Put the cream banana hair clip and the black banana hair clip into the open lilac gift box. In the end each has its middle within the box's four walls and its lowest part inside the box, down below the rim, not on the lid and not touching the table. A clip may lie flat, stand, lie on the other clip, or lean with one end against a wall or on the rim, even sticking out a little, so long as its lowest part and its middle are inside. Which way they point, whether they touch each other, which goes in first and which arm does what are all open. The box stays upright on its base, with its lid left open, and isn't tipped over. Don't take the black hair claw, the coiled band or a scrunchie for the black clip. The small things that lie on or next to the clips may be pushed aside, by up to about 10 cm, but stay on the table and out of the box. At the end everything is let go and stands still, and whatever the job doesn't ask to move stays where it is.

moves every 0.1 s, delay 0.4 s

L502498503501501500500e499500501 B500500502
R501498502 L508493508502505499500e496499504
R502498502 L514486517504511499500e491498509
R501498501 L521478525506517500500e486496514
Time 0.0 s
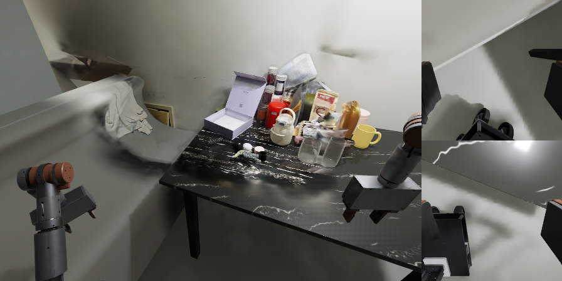C534 R609632336498600502600502498072e662605300 L384661351497597525577487562072e414641284 E500534

R501498501 L528472528507522500500e482495517
R501498502 L533467527508527501500e479493520
L538465524508530503500e476491522
L541465518507533504500e473488524
L542468510506536506500e471485525
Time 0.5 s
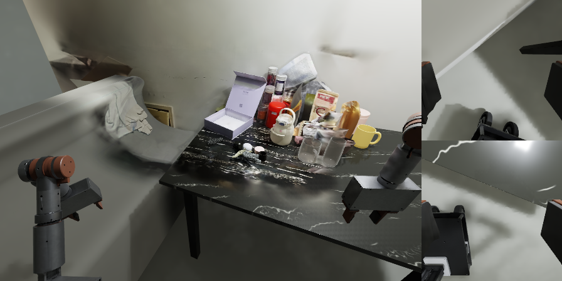C534 R609632335498600501600502498072e662605300 L391654360504595532588482544072e410639288 E500534

L541472501504537508500e471483525
L537478491502538510500e471481524
L531485483500537511500e470479523
L524492476497536512500e470478521
L515497471496534513500e472477519
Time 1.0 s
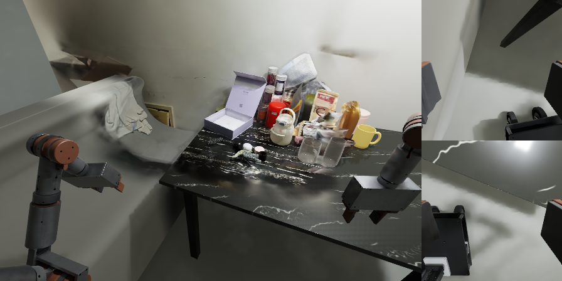C534 R609632335498600501600502498072e662605300 L413636369519591536598487482072e396633301 E500534

L507501469495531513500e475478516
L500504468493528513500e477479514
L495505470492525513500e480480512
L491506473493521511500e483482509
L490505478494516509500e485486506
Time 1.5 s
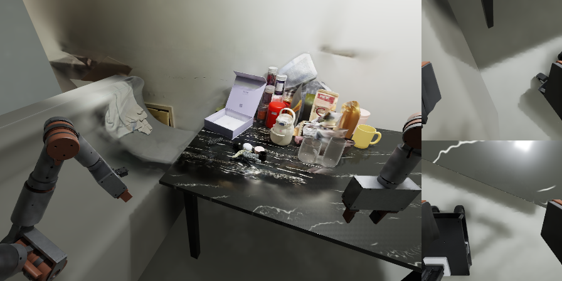C534 R609632335498600501600502498072e662605300 L426631358519596519566502425072e381622312 E500534

L492504483495511507500e490490505
L495502490497506504500e495494503
L498501496e499499501
hold
L501501499
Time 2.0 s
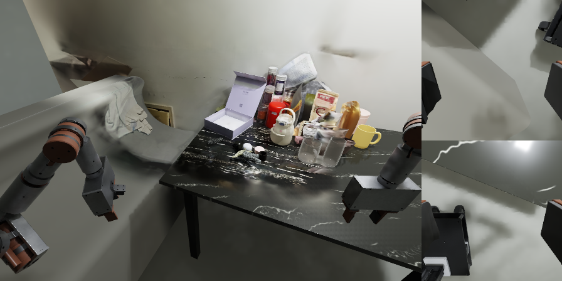C534 R609632335498600501600502498072e662605300 L422633344503600501531500405072e371613317 E500534

L501501499
L501500499
L501500499 B505500496
B510500491
B515501487
B518501486
B520501483
B520501483
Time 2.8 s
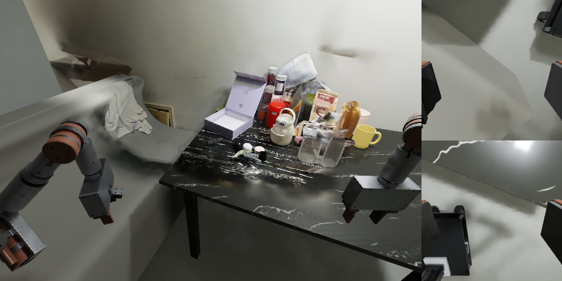C534 R609632336498600501600502498072e662605300 L421633343501600500527499404072e370611319 E500534

B520501482
B520502482
B520502482
B520502482
B520502482
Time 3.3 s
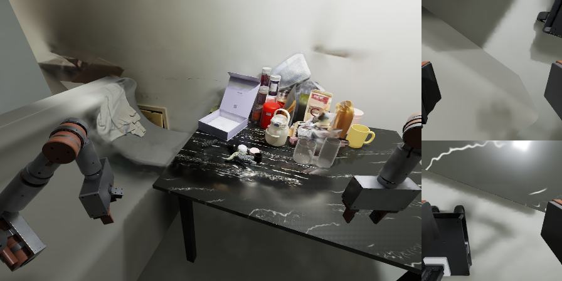C534 R613632342498600501600502498072e665606306 L425634349501600500527499404072e373612325 E500534

B520502483
B520502483
B520502482
B520501482
B520501482
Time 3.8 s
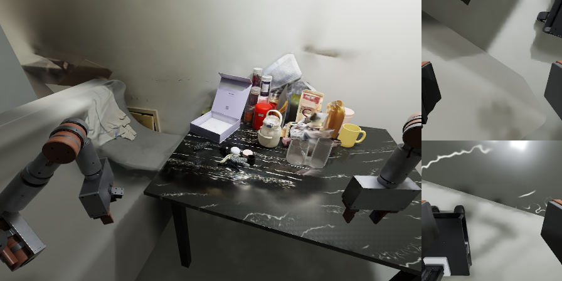C534 R610631341498600501600502498072e663605305 L423633348501600500527499404072e371611324 E500534

B520501482
B520501483
B520501483
B520500482
B520500482
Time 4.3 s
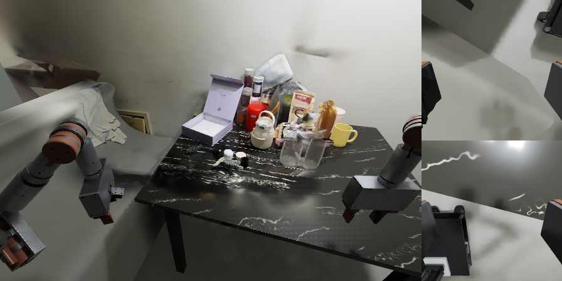C534 R610633342498600502600502497072e662606306 L422634352501600500526499403072e371612328 E500534

B520500482
B520500482
B520500482
B520499483
B520499483
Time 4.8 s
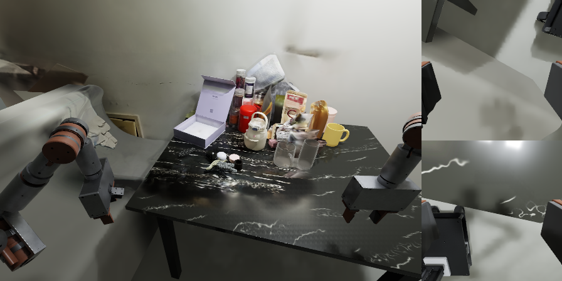C535 R611630340498600501600502497072e663604304 L423632348501600500526499404072e371610324 E500534

B520499483
B520500482
B520500482
B520500482
B520500482
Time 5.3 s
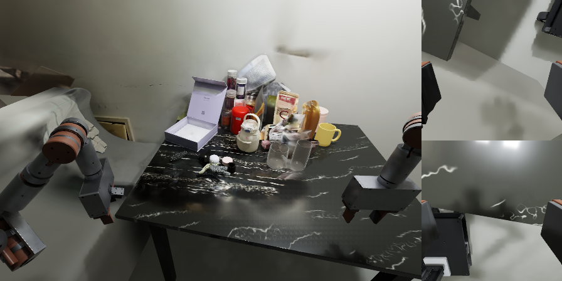C534 R610631340498600502600502497072e662605304 L422633350501600500526499403072e370611326 E500534

B520500482
B520500482
B520500483
B520500483
B520500482
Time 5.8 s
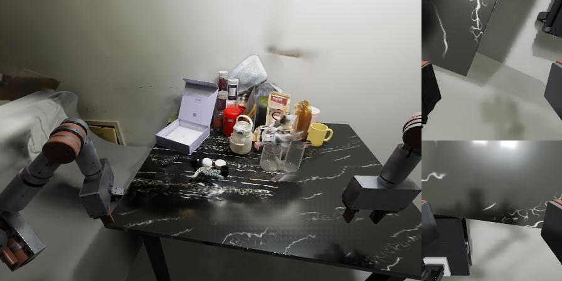C534 R612630341498600501600502497072e664604305 L424632349501600500527499404072e372610325 E500534

B520500482
B520500482
B520500482
B520500483
B520500483
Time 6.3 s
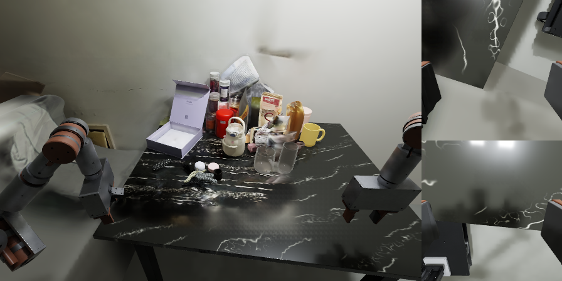C534 R612631345498600501600502498072e664605309 L424632353501600500527499404072e372610328 E500534

B520499483
B520499482
B520500482
B521500482
B521500482
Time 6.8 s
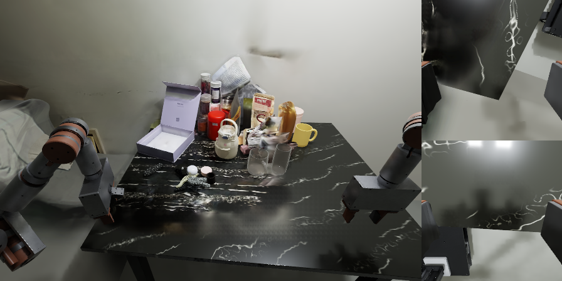C534 R611629341498600502600502497072e664603305 L424631350501600500526499403072e372609326 E500534

B521500482
B520500482
B520500482
B520500483
B520500483
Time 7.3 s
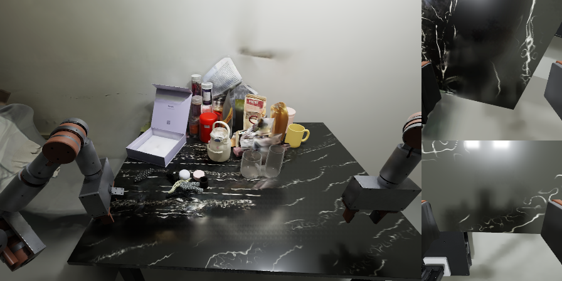C534 R613635343498600502600502497072e665609307 L425637351501600500526499404072e374615327 E500534

B521500482
B520500482
B520500482
B520500482
B520500483
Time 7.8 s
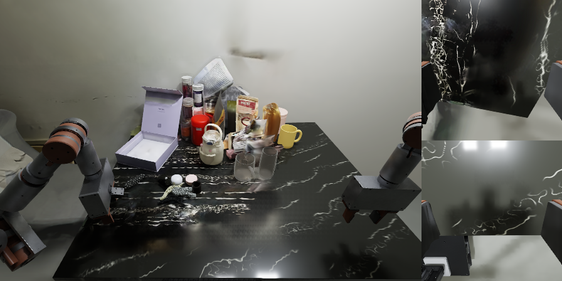C534 R611633340498600502600502497072e663606304 L423634350501600500526499403072e372612325 E500534

B521500483
B521500482
B521500482
B520500482
B520500482
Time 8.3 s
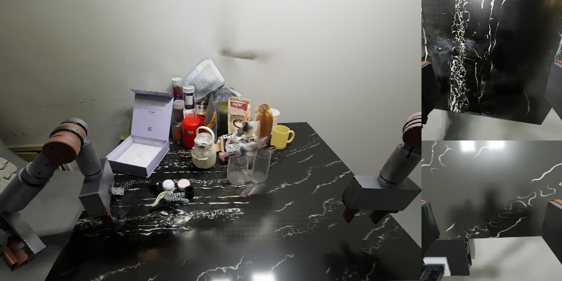C534 R613632336498600502600502497072e665606300 L425634345501600500526499404072e373612321 E500534

B520500482
B520500483
B521501483
B521501482
B521501482
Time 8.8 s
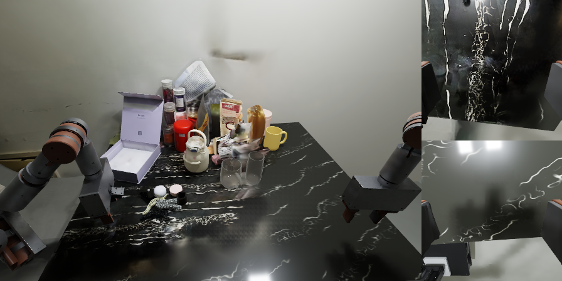C535 R608634337498600501600502498072e661608301 L420636343501600500527499404072e369614319 E500534

B520500482
B515500487
B510500492
B506500496
hold
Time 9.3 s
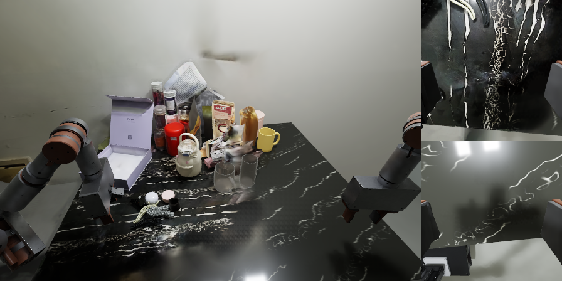C534 R613633345498600501600502499072e666606310 L425634351501600500528499404072e374612325 E500534

hold
hold
hold
L500510499500500500460
L500519497500499500460
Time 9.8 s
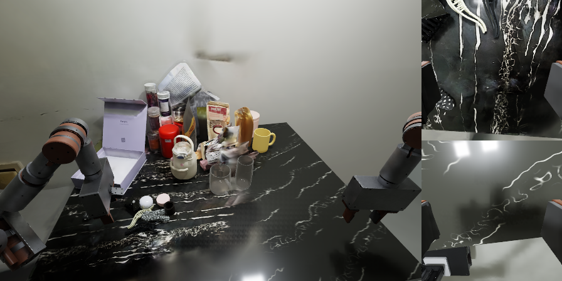C534 R608631340498600501600502498072e660605305 L420633347501600500527499404072e369611323 E500534

L499531494499499500479e477503491
L498539494e472503488
L495533495
L498524496
L499511498
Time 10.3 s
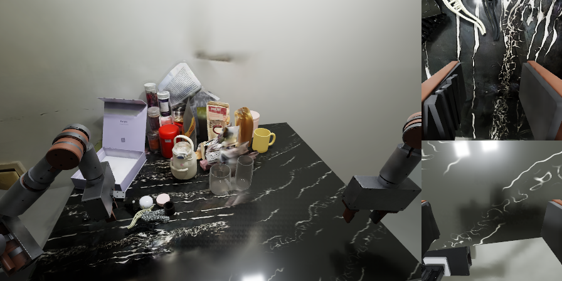C534 R608631340498600501600502498072e660605305 L421638347501600500528500404035e367613321 E500534

L499503499e495497500
Le496496502
hold
hold
hold
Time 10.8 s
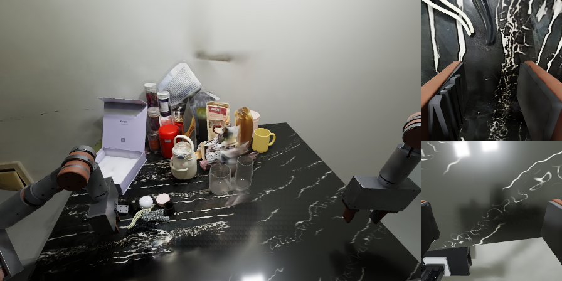C534 R608631340498600501600502498072e660605305 L420650345501600499528499404033e360616316 E500534

L501509502
L502519503
L501522502
L500521500
L504516501
L509511502
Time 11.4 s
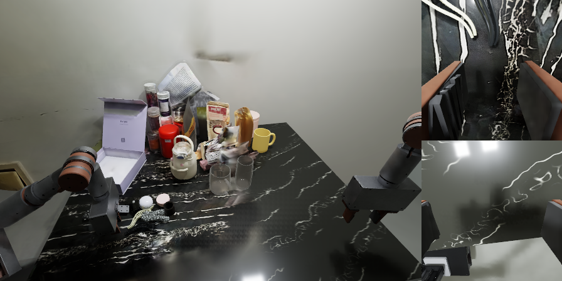C534 R608631340498600501600502498072e660605305 L420652346501600500528500404033e359615316 E500534

L512506503
L513502503
L507501502500500500467
L502500501500500500467
L500500500500500500486
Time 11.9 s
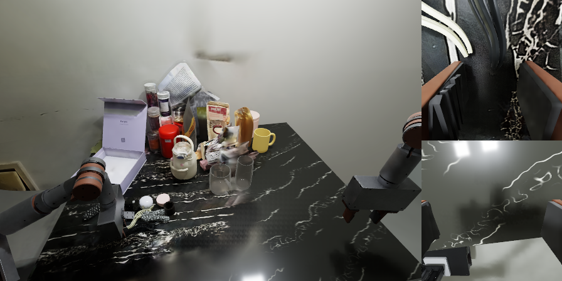C534 R608631340498600501600502498072e660605305 L423661347501600499529499404033e360619314 E500534

L500500500500500500487
L500500500500500500487
L500500500500500500487
L500490500
L500481500
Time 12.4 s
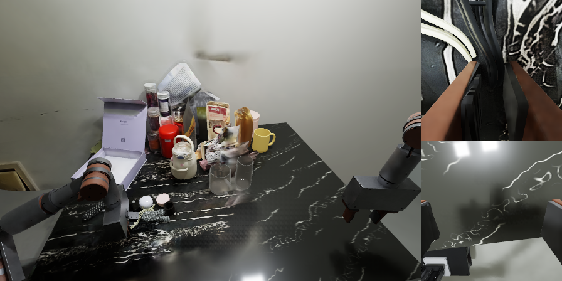C534 R608631340498600501600502498072e660605305 L425662347501600499528499404014e363619315 E500534

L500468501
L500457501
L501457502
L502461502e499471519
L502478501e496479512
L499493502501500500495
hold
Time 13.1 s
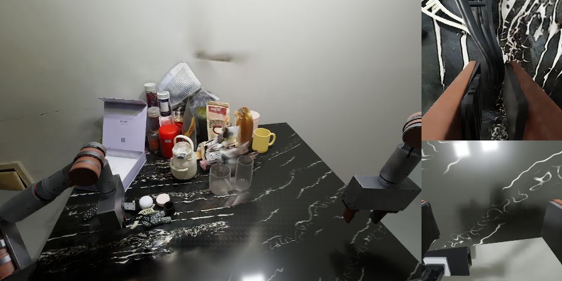C534 R608631340498600502600502498072e660605305 L425647347500600498528499404014e365613320 E500534

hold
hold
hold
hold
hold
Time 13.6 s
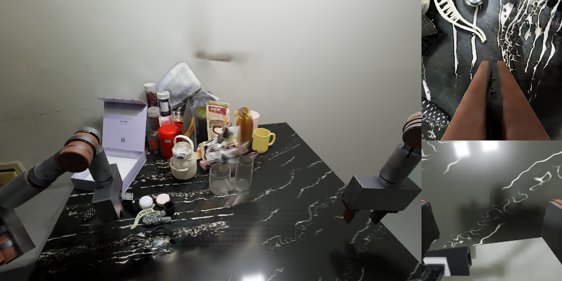C534 R608631340498600502600502498072e660605305 L425639348501600500528499404000e365607324 E500534

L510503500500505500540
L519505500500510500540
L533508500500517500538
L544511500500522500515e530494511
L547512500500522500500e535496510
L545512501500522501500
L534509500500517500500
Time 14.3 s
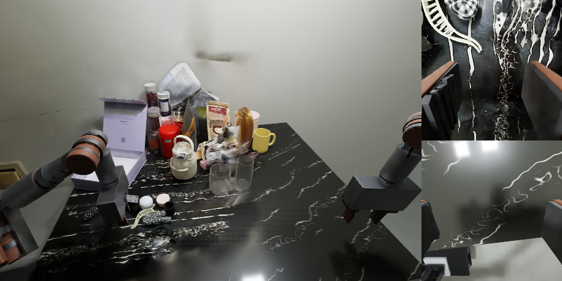C534 R608631340498600501600502498072e660605305 L431641347501600499518499402044e369607325 E500534

L524505499500511500500
L511502500500505500500e515507497
L503500500e508508496
hold
hold
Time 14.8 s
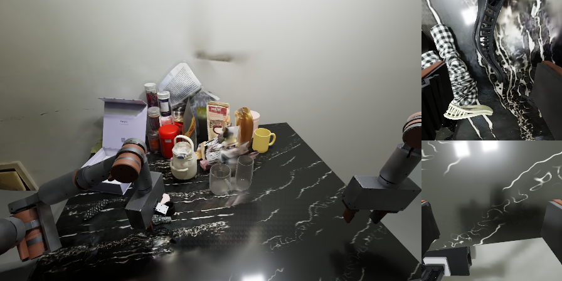C534 R608631340498600502600502498072e660605305 L452647347500600499482499402054e384606329 E500534

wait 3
L507509498
L514518495
L513522494
L510523495e514522486
L505521497e511523484
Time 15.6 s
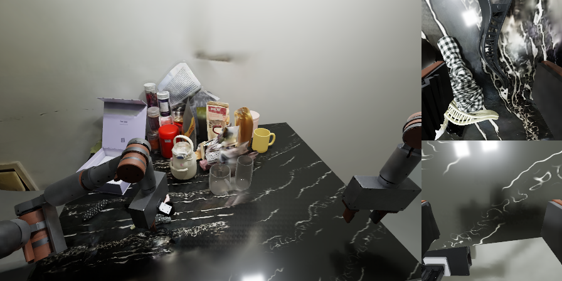C534 R608631340498600502600502498072e660605305 L454647348500600499479499402054e388608328 E500534

L503519497
L500514499
L500510499
L500505500500500500460e505509493
L500501500500500500460e505507494
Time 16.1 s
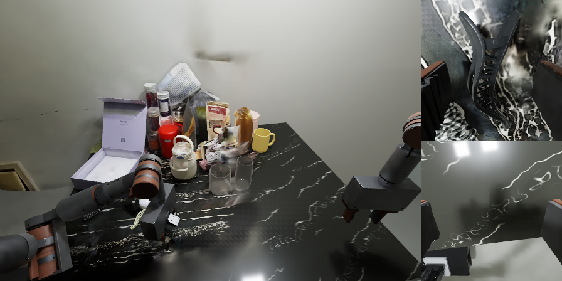C534 R608631340498600502600502498072e660605305 L459658346500600499479499402054e392615323 E500534

L501500499500500500462
L500500500500500500464
L500500500500500500465
L500500500500500500465
L500491500
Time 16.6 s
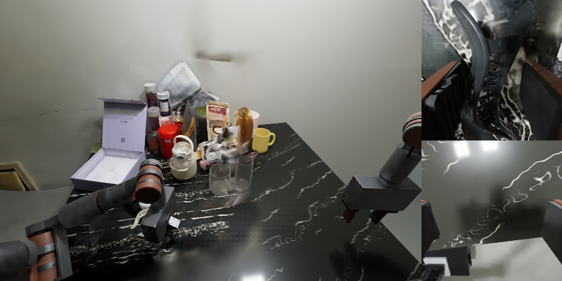C534 R608631340498600502600502498072e660605305 L459661346500600499479500402036e393618321 E500534

L500481500
L500468500
L501458501e512484511
L501457502e511481512
L502461501
L501478501
